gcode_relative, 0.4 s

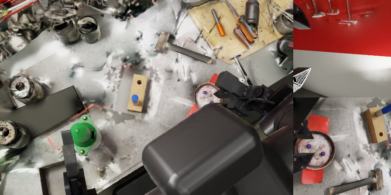R 193 -245 101, 35 23 -91, 55 -84 0, 29. L 273 201 350, 77 -34 54, -57 1 82, 78. Camera 99 71 1203, 19 -11 -98, -49 -87 0

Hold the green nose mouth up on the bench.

T1 G91 G1 X0.0 Y0.0 Z0.0 A0.0 B0.0 C0.0 S28.2
T2 G91 G1 X-2.5 Y-0.7 Z-6.2 A-16.0 B3.6 C-3.9 S77.9
